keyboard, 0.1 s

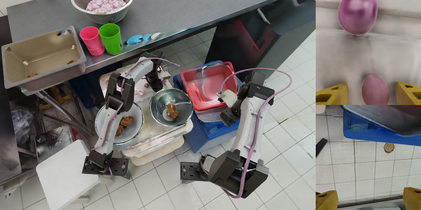R 320 659 293, 14 98 14, 84 -19 52, 60. L -19 827 558, 10 99 5, 53 -1 -85, 44. Camera 840, 0 88 47, 100 0 0

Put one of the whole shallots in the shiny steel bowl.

R> x1 L> f1 x44
